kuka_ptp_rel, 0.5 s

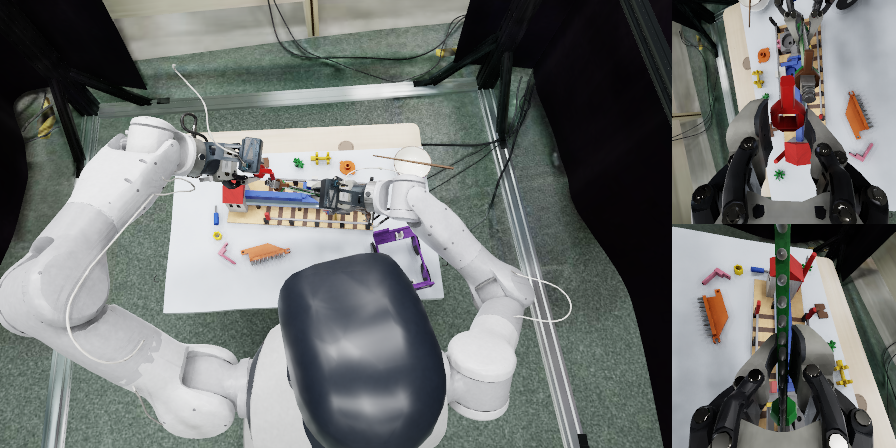R joints 131 55 -137 -103 -45 -36 36, 451 44 227, 27 89 -38, 94 -16 29, 9. L joints -59 -57 77 -94 34 -44 38, 452 166 366, 13 -68 -72, -93 15 -32, 29. Camera 9 16 1235, 33 -2 -94, -5 -100 0

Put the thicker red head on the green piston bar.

R: GRIP(0.0)
L: PTP_REL {A1 0.42, A2 -1.55, A3 0.85, A4 -0.05, A5 -0.84, A6 1.24, A7 0.81}
L: GRIP(0.0)
